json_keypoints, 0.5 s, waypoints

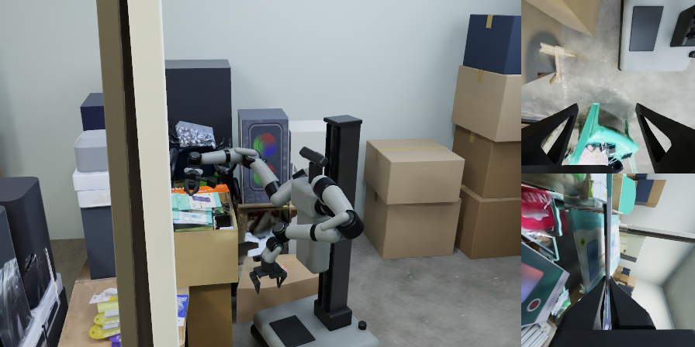R 526 -217 315, 36 85 -38, 0 41 91, 5. L 338 174 27, -1 -2 -100, -100 1 1, 90. Base. Camera 1024 1586 1088, -39 -85 -34, -91 42 0
{"right": {"points": [482.7, -319.8, 360.3, 525.6, -222.6, 303.1, 525.7, -212.3, 326.2]}, "left": {"points": [339.8, 176.3, 146.5, 283.4, 175.2, 27.3, 392.9, 173.7, 25.8]}, "base": [0.0, 0.0, 0.000]}

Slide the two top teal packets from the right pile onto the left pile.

{"right": {"points": [482.6, -319.4, 384.8, 525.5, -221.1, 330.1, 525.5, -213.0, 348.4]}, "left": {"points": [339.9, 176.3, 146.4, 283.4, 175.2, 27.3, 392.7, 173.7, 25.6]}}
